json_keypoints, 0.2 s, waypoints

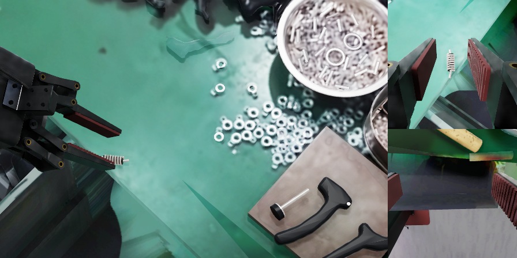R 443 -436 139, 1 -1 -100, 0 -100 1, 86. L 482 88 59, 36 -53 -77, -83 -56 0, 33. Camera 342 -182 849, 27 24 -93, 66 -75 -1
{"right": {"points": [441.9, -434.7, 259.2, 442.9, -383.6, 138.5, 442.4, -489.2, 140.0]}, "left": {"points": [438.3, 152.0, 151.0, 459.7, 73.5, 58.9, 503.7, 103.4, 59.0]}}

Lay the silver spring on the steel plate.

{"right": {"points": [440.1, -434.7, 258.2, 440.9, -383.6, 137.5, 440.4, -489.2, 139.0]}, "left": {"points": [438.3, 152.3, 150.7, 458.7, 73.1, 58.6, 504.7, 104.5, 58.7]}}
